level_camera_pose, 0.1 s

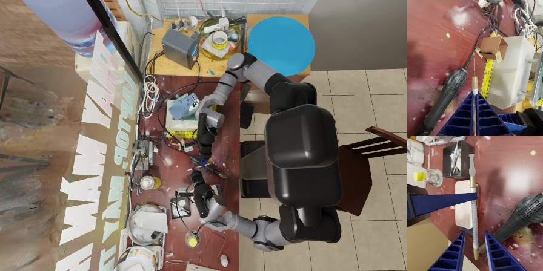R -7 1082 89, -17 70 -70, -20 67 72, 30. L -56 1089 60, -37 68 63, -19 -72 67, 6. Camera 1220, 0 98 22, 100 0 0
R498770272483570430480567572030 L486772265463568563481428567006

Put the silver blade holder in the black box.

R499766276483570430480567572030 L485773263462570560477430567000
